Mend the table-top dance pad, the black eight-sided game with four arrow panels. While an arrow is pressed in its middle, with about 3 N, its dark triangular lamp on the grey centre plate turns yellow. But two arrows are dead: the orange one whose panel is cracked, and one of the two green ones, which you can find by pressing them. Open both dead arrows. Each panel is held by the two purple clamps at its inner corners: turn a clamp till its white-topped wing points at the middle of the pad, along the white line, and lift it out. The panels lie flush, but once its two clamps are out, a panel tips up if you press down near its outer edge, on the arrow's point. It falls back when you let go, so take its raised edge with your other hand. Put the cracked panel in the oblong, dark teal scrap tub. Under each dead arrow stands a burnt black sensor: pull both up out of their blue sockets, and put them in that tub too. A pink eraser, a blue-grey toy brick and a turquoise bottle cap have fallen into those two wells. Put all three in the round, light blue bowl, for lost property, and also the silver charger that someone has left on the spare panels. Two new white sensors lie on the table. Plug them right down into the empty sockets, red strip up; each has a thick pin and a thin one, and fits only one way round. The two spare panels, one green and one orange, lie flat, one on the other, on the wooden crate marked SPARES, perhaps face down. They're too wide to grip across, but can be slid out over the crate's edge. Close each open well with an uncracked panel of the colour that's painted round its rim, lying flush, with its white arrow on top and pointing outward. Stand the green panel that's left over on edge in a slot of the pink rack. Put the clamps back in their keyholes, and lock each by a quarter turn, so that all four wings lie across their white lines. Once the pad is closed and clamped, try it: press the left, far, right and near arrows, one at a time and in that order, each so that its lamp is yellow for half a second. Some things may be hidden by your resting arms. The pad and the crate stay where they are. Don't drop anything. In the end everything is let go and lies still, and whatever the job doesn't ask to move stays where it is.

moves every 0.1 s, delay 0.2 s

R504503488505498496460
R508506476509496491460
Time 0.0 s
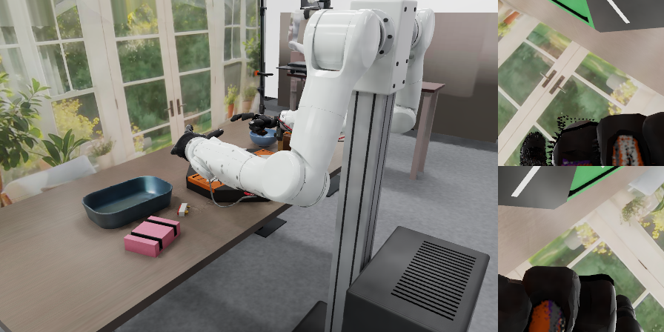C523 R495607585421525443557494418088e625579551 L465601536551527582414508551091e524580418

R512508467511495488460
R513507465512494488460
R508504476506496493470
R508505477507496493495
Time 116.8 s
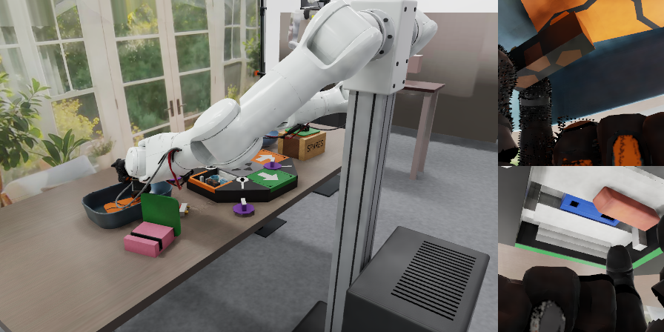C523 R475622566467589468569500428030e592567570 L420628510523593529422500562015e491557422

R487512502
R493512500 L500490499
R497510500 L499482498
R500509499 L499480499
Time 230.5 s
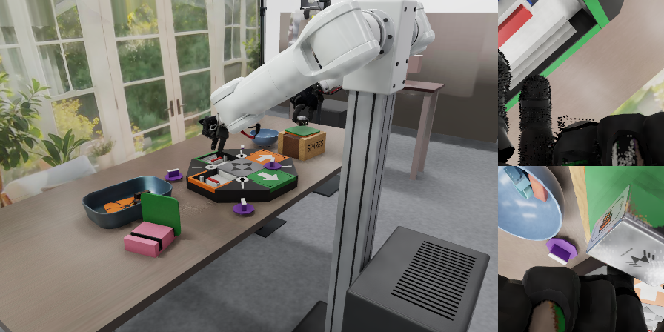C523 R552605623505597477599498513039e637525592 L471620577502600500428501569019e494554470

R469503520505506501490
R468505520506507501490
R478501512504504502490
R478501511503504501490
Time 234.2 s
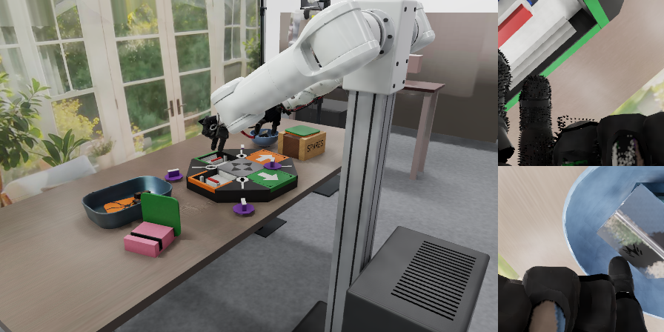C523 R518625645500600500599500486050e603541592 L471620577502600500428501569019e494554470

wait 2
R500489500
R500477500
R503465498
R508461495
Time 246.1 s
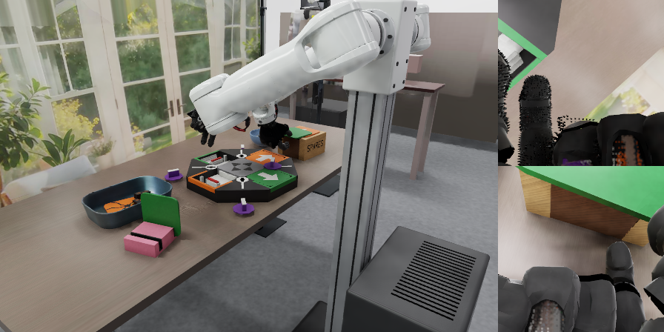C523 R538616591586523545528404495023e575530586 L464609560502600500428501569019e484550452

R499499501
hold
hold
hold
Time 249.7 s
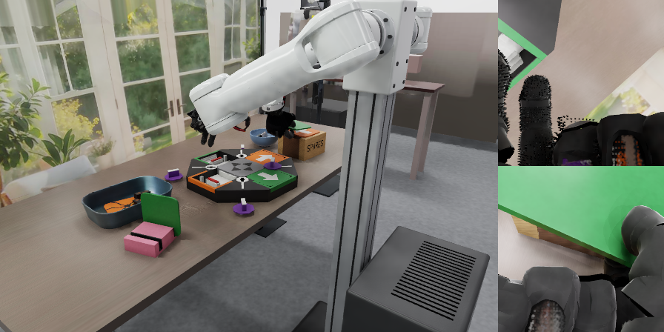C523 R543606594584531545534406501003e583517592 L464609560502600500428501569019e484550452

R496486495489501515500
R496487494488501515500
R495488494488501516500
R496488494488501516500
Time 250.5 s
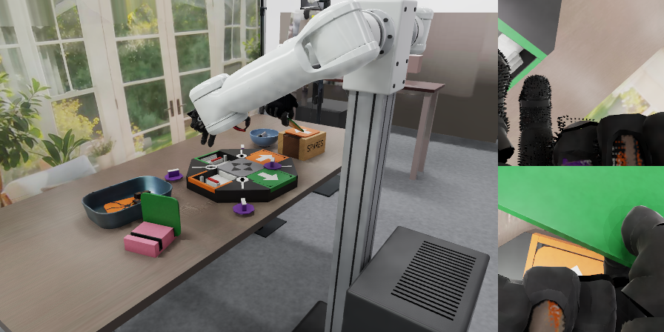C523 R538597588559577525571436529003e611513598 L464609560502600500428501569019e484550452

R498490493488501515500
R498490493488501515500
R497491493488501514500
R497491494488502514500
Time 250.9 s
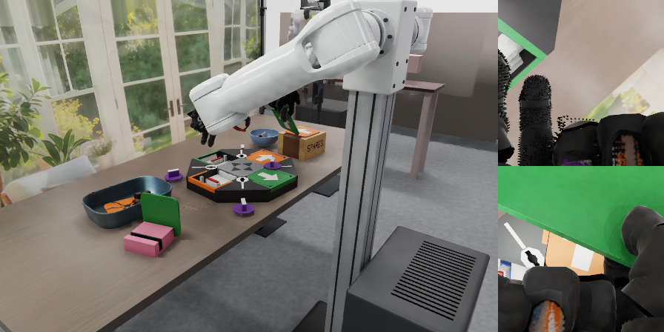C523 R536593585541591509583459539003e623515597 L464609560502600500428501569019e484550452

R497491494488502515500
R497491494488501515500
R497492493488501514500
R497492495488501514500
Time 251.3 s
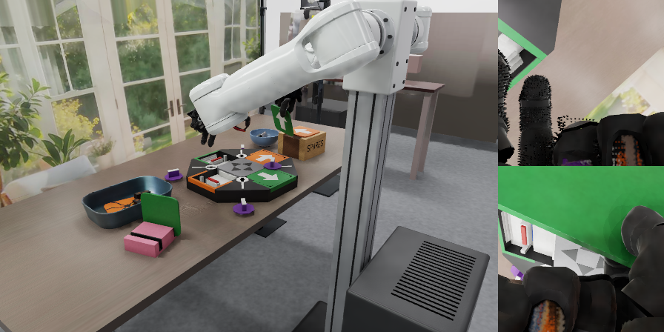C523 R534589581520598492589486543003e632517594 L464609560502600500428501569019e484550452

R497492495488501515500
R497493495488502514500
R498494494488501514500
R497493494488501514500
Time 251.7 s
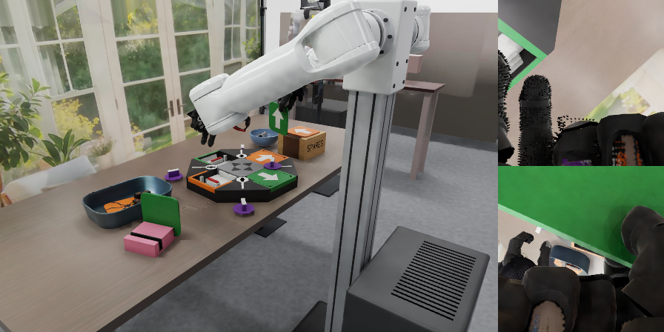C523 R532584578497596473589514543002e637518593 L464609560502600500428501569019e484550452

R497494494488501513500
R496494494488501514500
R495495493488501514500
R497499495493500507500
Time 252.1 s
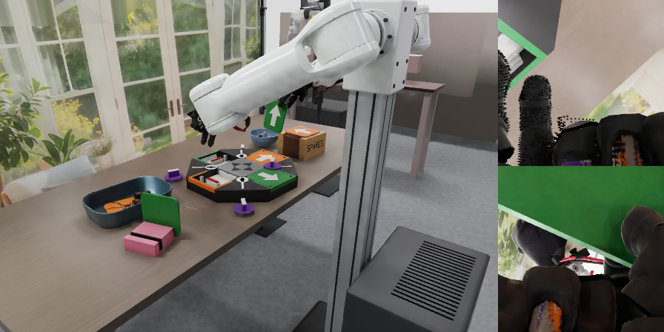C523 R530580576477587457584541537002e638519592 L464609560502600500428501569019e484550452

R499502497
R499499498
R499499498
R499499498
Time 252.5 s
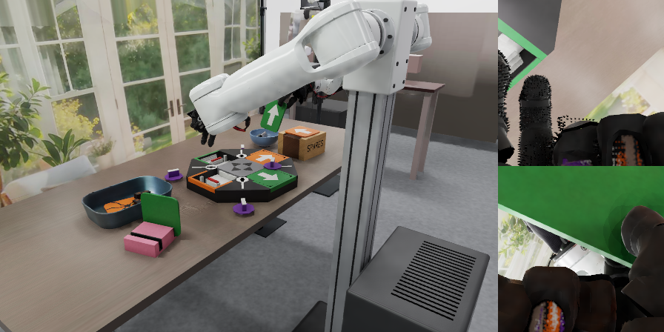C523 R530580575469581450580551533002e637521592 L464609560502600500428501569019e484550452

R499499499
R499499499
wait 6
R492498497492502501500 L500495495506500495505
R485498494484504502500 L500490491512501489505
R483502492482504501500 L497489487514500488500
R483503491482503500500 L497488487514500488500
R483503491482503501500 L499488487514500487500
R483503491482504501500 L497488487514500488500
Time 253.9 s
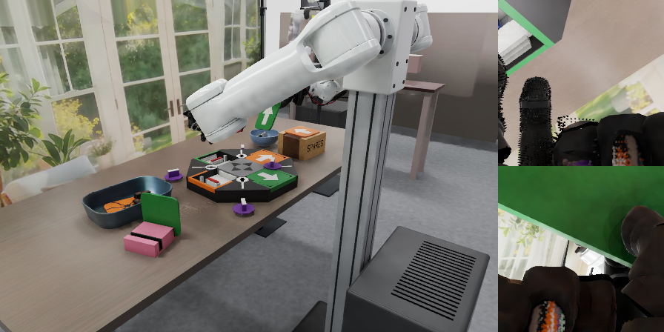C523 R523578572464567435579558516002e631524594 L464605558516597516429500570022e484551441

R484503491482504500500 L498489487514500488500
R484503491481503501500 L498489487514500487500
R483502491481503501500 L497489487513500487500
R482502490482503500500 L497490487513500488500
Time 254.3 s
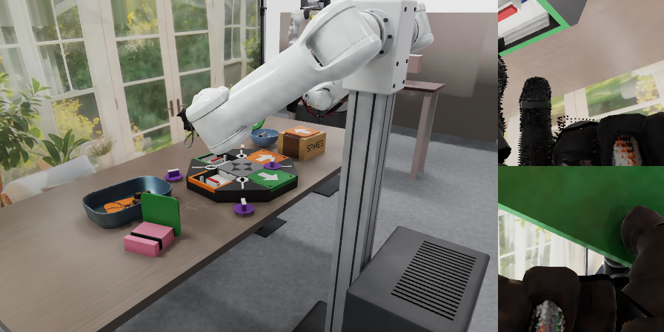C523 R516577569458546422579562495002e624530595 L465599553535587536430498571022e486553430

R483501490482503501500 L497490487514500488500
R483501490481504502500 L497491486514500488500
R483502490481504501500 L496491486513499488500
R482501489482503501500 L497491487513500487500
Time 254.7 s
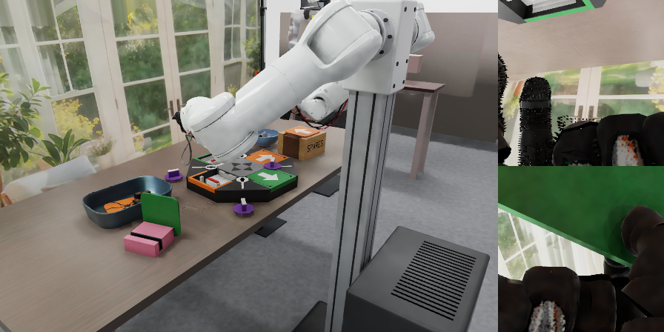C523 R509576567453522415576559473002e617536594 L465594549550569552430496572022e489554422

R482500489482503501500 L497491487513500488500
R482500489481503501500e488523489 L496491487513499488500
R483501489481503501500e489524488 L497491487513500487500
R483501490481504501500 L497492487513500487500
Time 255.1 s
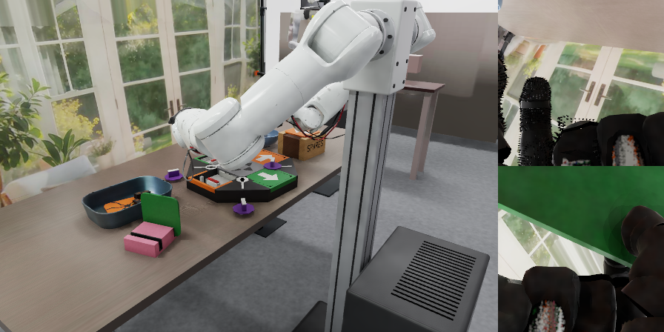C523 R501575563448498415573550454002e610544591 L465589545562547564430495571022e492556417

R483500490481504502500 L497492487513499488500e511511496
R482499490481503502500 L498491488514500488500e511511497
R482500489482503501500 L498490489514500487500
R482499489482503502500 L497492489513500488500
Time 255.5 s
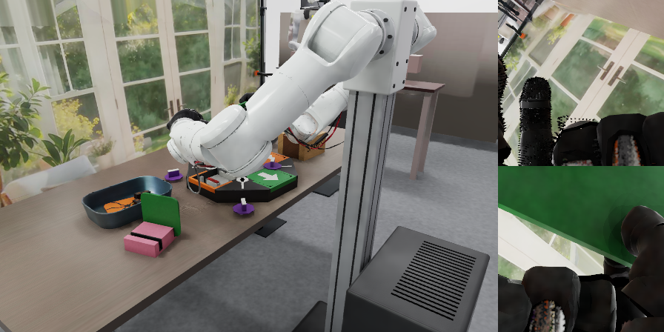C523 R494575561443473422569535437002e605552586 L465584540569520570430493571022e495559415

R490500492489502501500e495516487 L499496493508500493500
R491500493491502501500e498515488 L499497494506499494500
R491500496489503501500 L499494493508500492500
R490500493489502501500 L499496494507500493500
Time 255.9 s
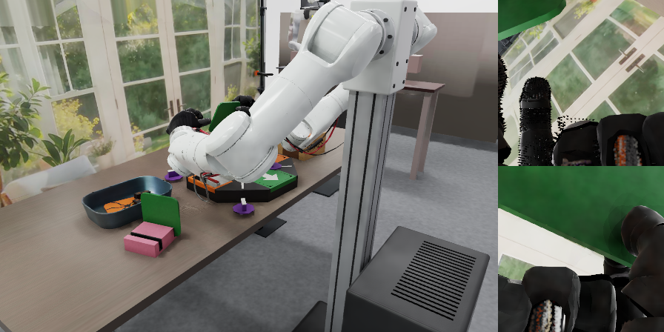C523 R488574558440457432566522428002e600558581 L465580536571499571429491570022e498562415

R493500495493501500500 L499498496505500495500
R497500497 L499497496505500495500
L499496495505500495500
Re503505496 L500496495506500495500
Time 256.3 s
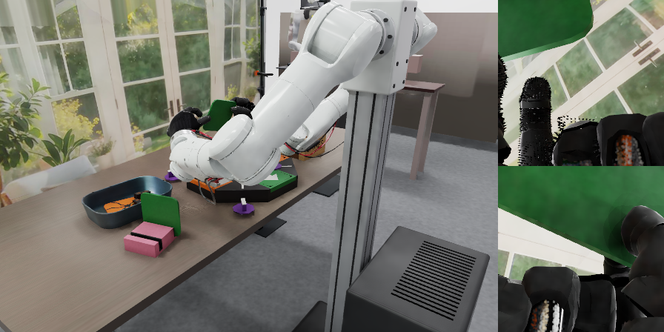C523 R485574556439449440564514424002e598561578 L465577534570485570429491570022e499563416

Re504505496 L500496495506500494500
L499498496504500495500
L500500498
hold
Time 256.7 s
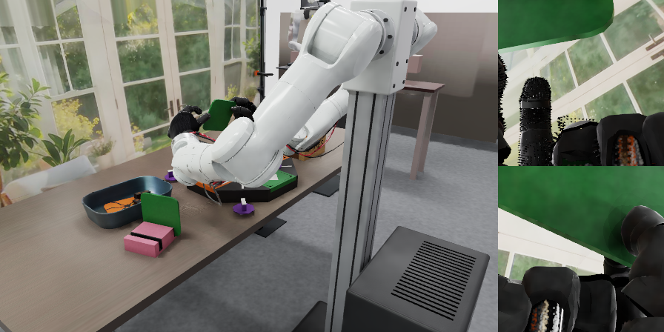C523 R485574556439449440563514424002e599562577 L465575532569474568428490569022e500565416

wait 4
L503501508500501502500
L506501515500502503500
L505500512500502502500
L505502509
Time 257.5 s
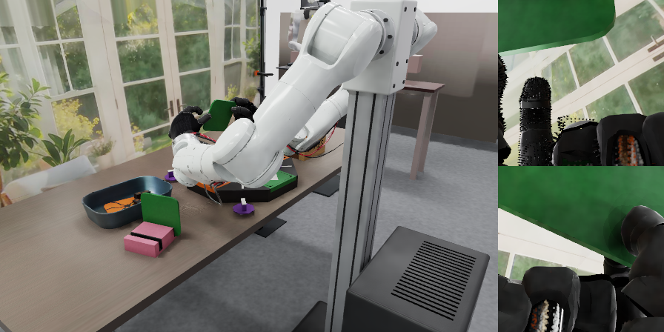C523 R485574556439449440564514424002e599562577 L465576534570474567429490570022e500565417

L506503509500501501500
L506503509
L503502505
L503502504
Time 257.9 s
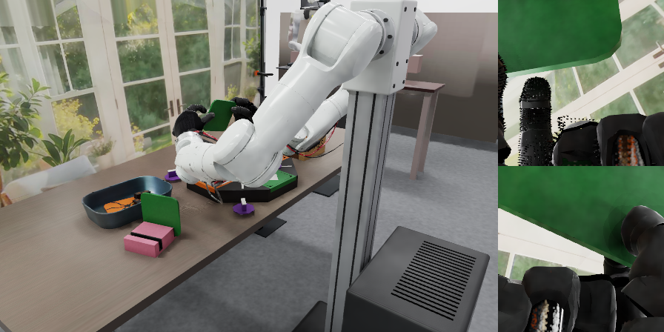C523 R485574556439449440564514424002e599562577 L468576538571475565431488571022e500567421

L504502505
L505503506
L505503506
L503502504
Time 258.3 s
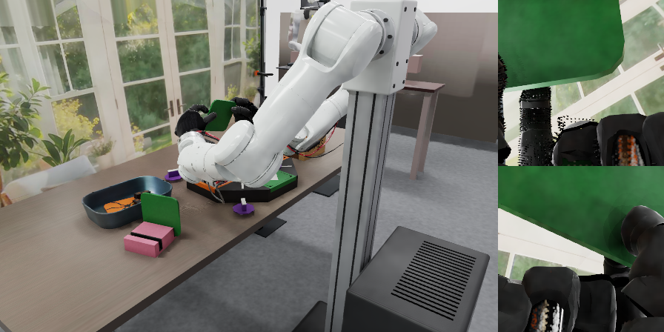C523 R485574556439449440564514424002e599562577 L469577540571475565431488571022e501568422

L501501502
hold
hold
hold
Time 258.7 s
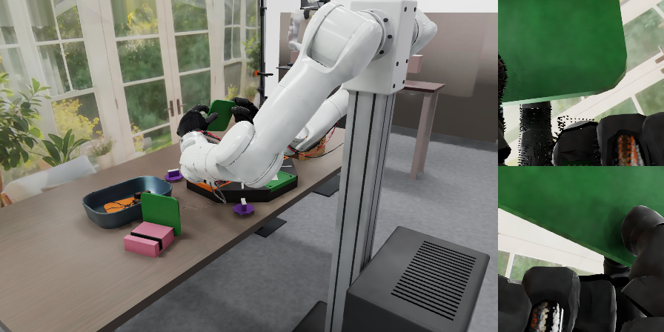C523 R485574556439449440564514424002e599562577 L470577541571475565431488571022e501568423

L500501500499500501477
L500501500499500501477
hold
hold
hold
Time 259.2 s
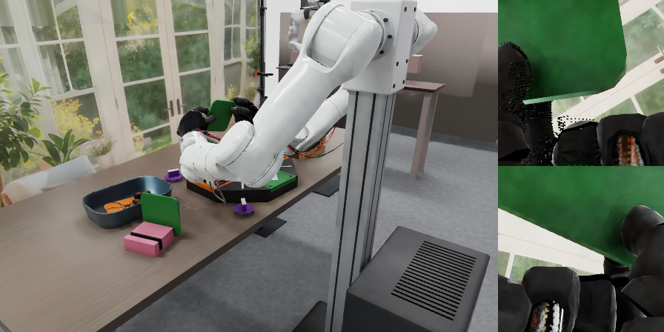C523 R485574556439449439564514424002e599562577 L470577542572476565431488571004e501568423

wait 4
R500500501500500500525
R500500501500500500525
R500500501500500500513
hold
hold
hold
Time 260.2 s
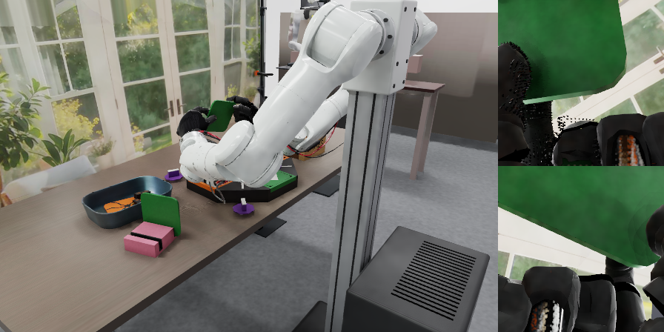C523 R485574556439449439564514424022e599562577 L470577541572476566431488571004e501568423

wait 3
R505503507
R511505513
R514507517
R514508516
R509506509 L501504507496497506499
R504504502 L502509514492493512499
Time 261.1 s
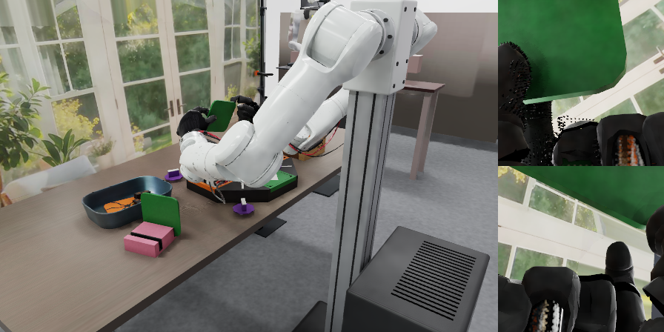C523 R489575561439448440564514424022e602561579 L470577541572476566431488571004e501568423

R511507503500501493500 L503508516492492514499
R520511508500502487500 L504507516492493514499
R527513512501503484500 L505508516491493513499
R528513513501503482500e540480512 L504508516491492514499
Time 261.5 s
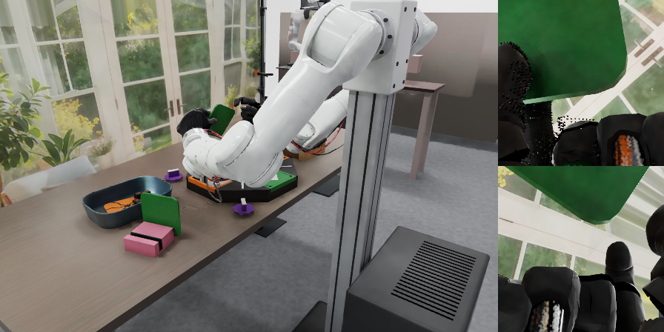C523 R492577564435453440563510423022e607559581 L471582547567497574427484566004e501568423

R529512513501503482500e540479510 L505508516492493514499
R530511514500504483500 L505507517492493514499
R530512513500504482500 L505508517491493514499
R529512512501503482500 L505507517491493514499
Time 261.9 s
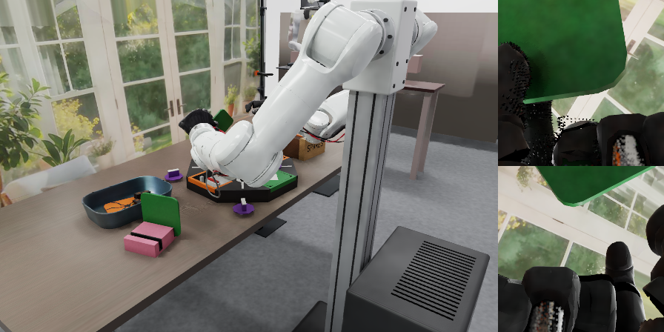C523 R503583570422472443560495420022e622550586 L471586553556521580423477560004e501568425

R529511513501503482500 L505508517491493514499
R528510514501503483500 L506508518491493514499
R528510513502503483500 L506509517491493514499
R528511513502503482500 L507508517491493514499
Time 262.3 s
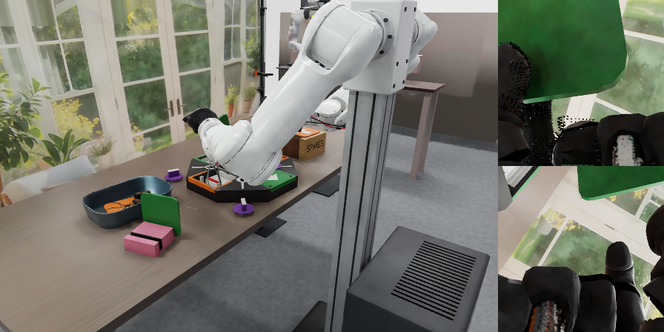C523 R514589576415495447553480417022e633540589 L472591560540543581422469554004e501569428

R527510513501503482500 L506509518491493514499
R527510514501504483500 L506508518491493514499
R526509514501504483500 L505511517491493514499
R526509513501503483500 L505512518491493514499e505504524
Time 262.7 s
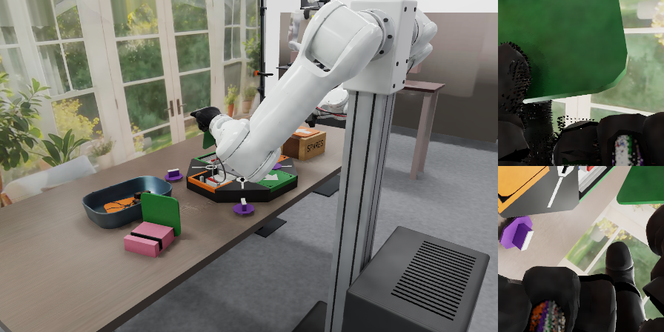C523 R525594581415519452542469414022e642530589 L474595567519561577424460550004e501570435

R526508514502503484500 L505517515492494511499
R525509514502503484500 L504519511494496508499
R514504508501502490500 L501514505496498505499
R511503506501502492500 L500505502
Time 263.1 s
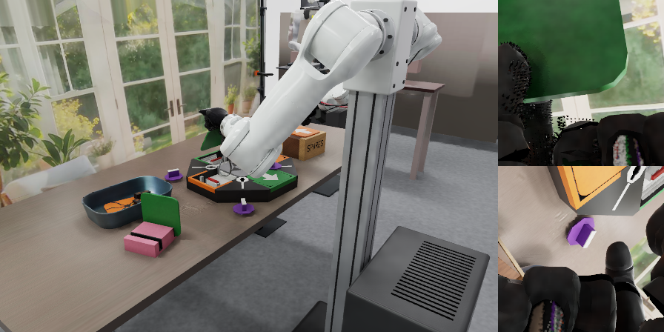C523 R536600587420541456528462412022e647523587 L475601573500571570427452549004e502572443

R514506506500502490500
R514505507500502490500
R508502505501501494500
R506501503501500496500
